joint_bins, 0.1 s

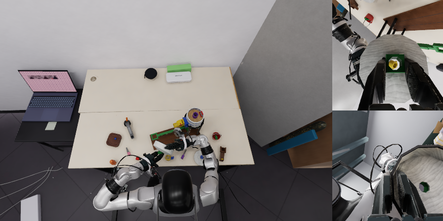R joints -56 -24 15 16 110 75 30, 224 47 257, -25 91 34, 35 41 -84, 9. L joints 22 89 45 -53 38 -35 -21, 202 78 204, 53 -67 -52, 48 74 -46, 25. Camera 20 39 1116, 44 0 -90, -2 -100 -1

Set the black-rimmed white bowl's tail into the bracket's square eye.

128 128 128 128 128 128 128 0 128 128 128 128 128 127 128 144
